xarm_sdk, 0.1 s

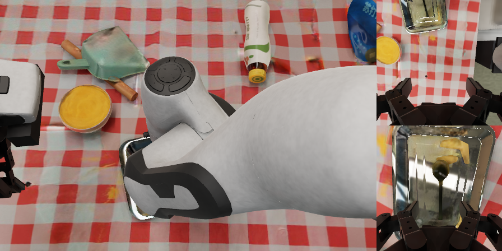R 394 30 69, -1 0 -100, -97 -25 1, 66. L 329 253 311, -1 -3 -100, -100 -2 1, 85. Camera 110 26 855, 42 -3 -91, -7 -100 0
right.set_servo_cartesian([393.8, 30.4, 69.0, 179.3, -0.1, -75.5])
right.set_gripper_position(658)
left.set_servo_cartesian([329.3, 253.5, 310.8, 179.2, -1.4, -89.1])
left.set_gripper_position(850)

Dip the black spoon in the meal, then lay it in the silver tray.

right.set_servo_cartesian([390.0, 26.2, 120.8, 180.0, -0.3, -75.0])
right.set_gripper_position(850)
